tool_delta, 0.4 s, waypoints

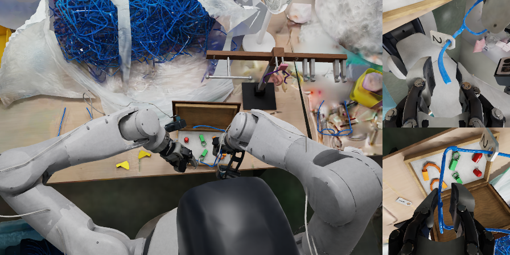R 100 1025 289, -27 96 4, -94 -27 22, 17. L 1 1004 232, 60 75 -27, 79 -62 2, 33. Camera 1144, 0 94 34, 100 0 0

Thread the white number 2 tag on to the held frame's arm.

R500500500500500500483 L499500455503498506503
